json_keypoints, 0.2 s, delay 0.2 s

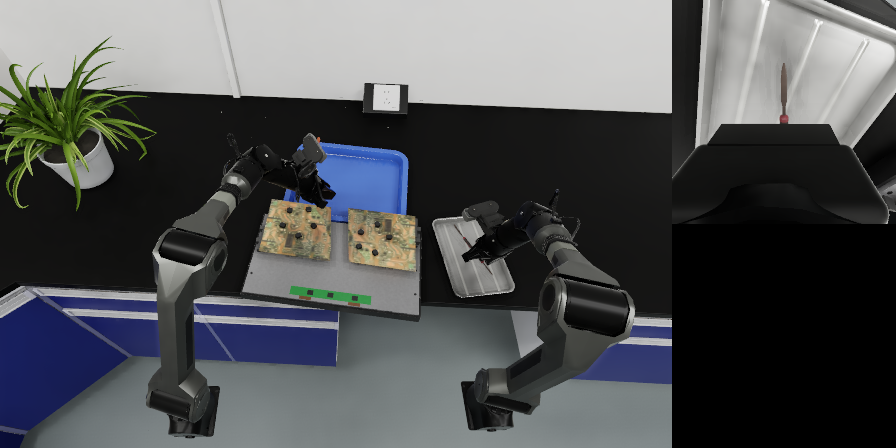R 324 -341 52, 24 9 -97, -41 91 -1, 6. L 464 26 124, 24 -67 -71, 89 45 -12, 23. Camera -146 27 866, 57 -2 -82, -2 -100 1
{"right": {"points": [295.4, -352.4, 168.4, 329.4, -353.1, 52.6, 319.0, -329.6, 52.2]}, "left": {"points": [435.7, 105.8, 208.8, 483.1, 35.6, 121.1, 444.9, 16.4, 126.5]}}

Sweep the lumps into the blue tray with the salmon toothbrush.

{"right": {"points": [297.1, -355.9, 143.2, 330.9, -354.5, 27.7, 323.1, -336.1, 27.3]}, "left": {"points": [474.1, 129.2, 238.6, 538.7, 66.9, 155.1, 498.2, 37.4, 161.0]}}
